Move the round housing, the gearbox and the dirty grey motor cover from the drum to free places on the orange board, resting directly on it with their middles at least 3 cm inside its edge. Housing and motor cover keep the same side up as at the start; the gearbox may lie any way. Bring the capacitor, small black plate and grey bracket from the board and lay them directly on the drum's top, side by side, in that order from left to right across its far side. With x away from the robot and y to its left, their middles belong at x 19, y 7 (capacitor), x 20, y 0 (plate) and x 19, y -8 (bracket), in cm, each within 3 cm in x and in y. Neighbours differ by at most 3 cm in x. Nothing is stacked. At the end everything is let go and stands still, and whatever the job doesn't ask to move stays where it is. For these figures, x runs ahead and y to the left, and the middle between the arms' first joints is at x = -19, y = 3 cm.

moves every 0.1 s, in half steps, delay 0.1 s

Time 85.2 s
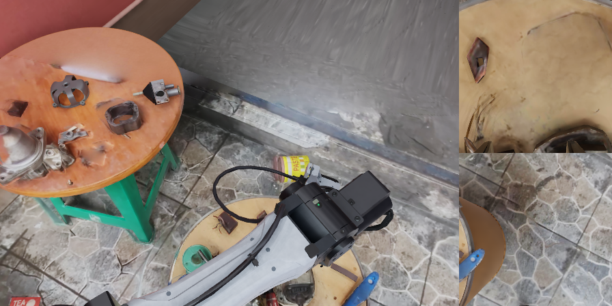C556 R589607297500589545600500501098 L524652308501592540593513467035

L504480432499508515500
L516478421502510513500
L518480434501510509500
L515492436501510509540
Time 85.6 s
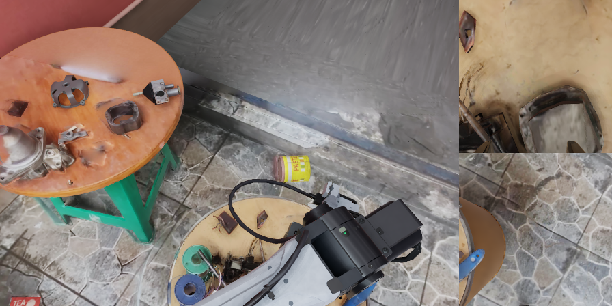C556 R589607297500589545600500501098 L528649297498592540591518462035

L509500448502506507540
L508504452504506508535
L505502455504506508515
L508496456503506503508
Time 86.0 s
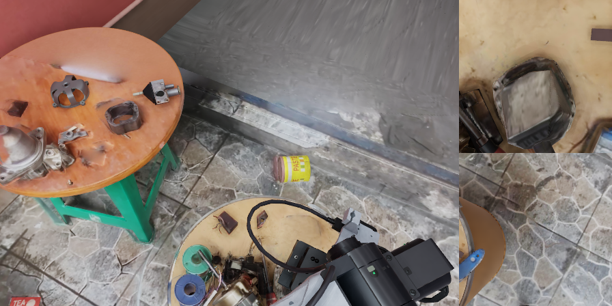C556 R589607297500589545600500501098 L531650288497591541588522457089

L503490473
L494494492501500503500
L490496505501500504500
L487500508
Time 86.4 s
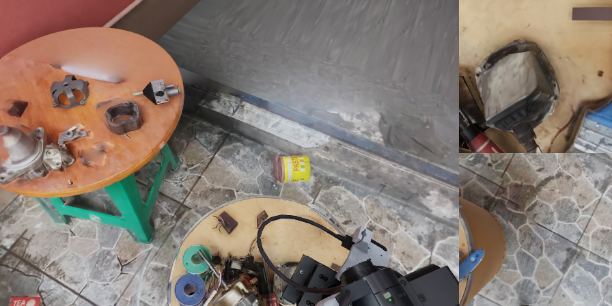C556 R589607297500589545600500501098 L533651284497591541587523456089

L487504508497500508500
L487510508497500509500
L486514510496500511500
L482512509497500509500
L482502509497502508500
L485494506
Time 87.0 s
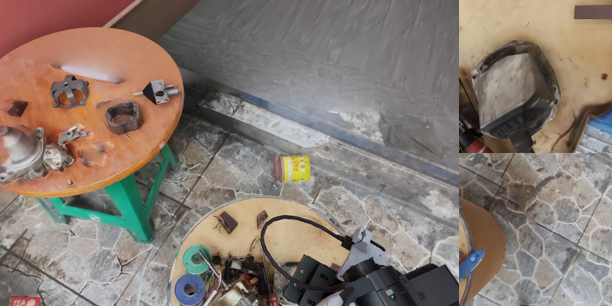C556 R589607297500589545600500501098 L533654285495591540586525456089

L486494504
L486494504
L486494504
L486494504
L486494504
L486494504
L486494504
L486494504
L487494502
